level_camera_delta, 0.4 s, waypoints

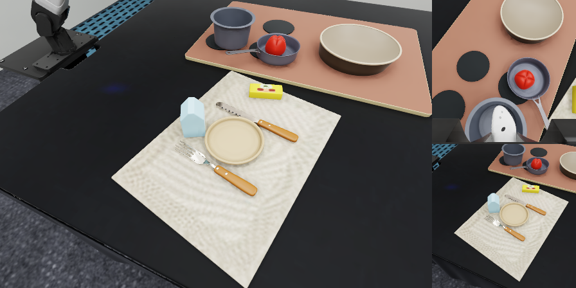R 48 190 639, 59 81 3, 6 0 -100, 29. Camera 374, -2 81 58, 100 2 0

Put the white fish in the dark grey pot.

R496572514500503516471
